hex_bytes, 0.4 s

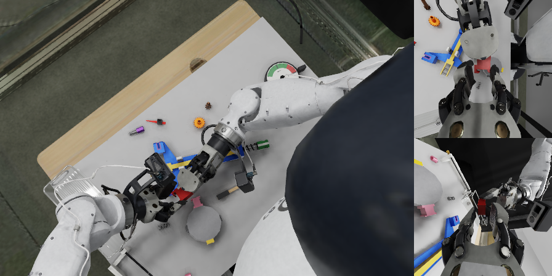R -46 923 48, -59 3 -81, -28 -94 18, 32. L -74 924 29, 68 70 23, 59 -33 -74, 35. Camera 1082, 0 98 18, 100 0 0

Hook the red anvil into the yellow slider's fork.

7FC801800800800800FFF800800800800800800FFF
